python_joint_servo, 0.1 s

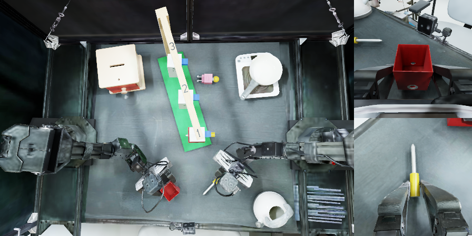R joints 4 8 50 101 30 -134, -133 -112 28, -54 48 -70, 68 73 -2, 15. L joints -6 19 48 52 -49 -19, -172 70 38, -67 -60 -44, -67 74 0, 49. Camera 3 2 851, 11 5 -99, 1 -100 -5
right.servo_j([0.067, 0.139, 0.881, 1.764, 0.522, -2.346])
right.gripper.move(0.015)
left.servo_j([-0.112, 0.325, 0.833, 0.906, -0.851, -0.331])
left.gripper.move(0.049)

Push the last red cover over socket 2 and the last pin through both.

right.servo_j([-0.011, 0.037, 0.956, 1.729, 0.505, -2.296])
right.gripper.move(0.000)
left.servo_j([-0.086, 0.273, 0.849, 0.908, -0.839, -0.342])
left.gripper.move(0.038)
